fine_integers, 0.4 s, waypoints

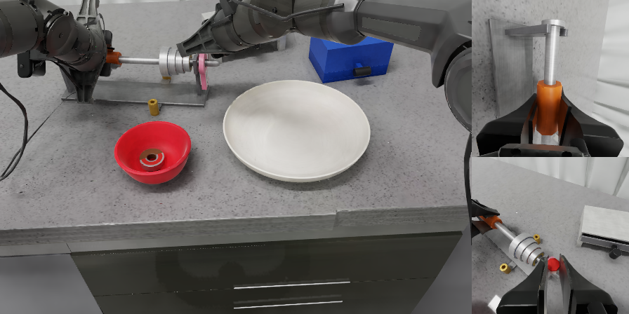R 465 -12 124, 69 44 -57, 54 -84 0, 14. L 501 168 71, 71 -6 -70, 70 -10 71, 24. Camera -133 -34 480, 69 -1 -72, -4 -100 -2
46485,-1202,12376,-24767,-7248,-12878,1364,50144,16811,7134,18563,16375,7156,2386

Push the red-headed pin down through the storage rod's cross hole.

46702,-1174,10575,-24831,-7207,-12871,0,50190,17051,7147,18506,16425,7141,0
